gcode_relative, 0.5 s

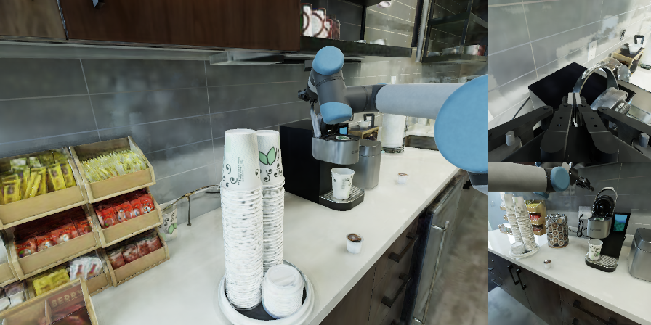R 816 -228 442, 69 -59 -42, -65 -76 0, 1. Camera 164 510 516, 81 -51 -31, -55 -83 -6

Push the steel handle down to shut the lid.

G91 G1 X23.3 Y-1.7 Z-0.7 A-0.1 B0.0 C-1.7 S0.0
